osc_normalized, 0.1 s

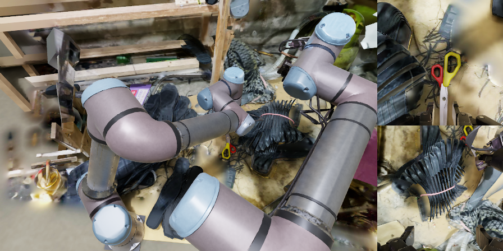R 483 -356 412, 33 -17 -93, 45 90 0, 87. L 470 -176 98, -14 -12 -98, -13 99 -10, 29. Camera -90 -10 1001, 53 3 -85, 8 -100 2

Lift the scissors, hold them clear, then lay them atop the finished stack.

[-0.002, 0.001, 0.001, 0.000, 0.000, 0.000, -1.00, -0.002, 0.001, 0.002, 0.000, 0.000, 0.000, 0.32]
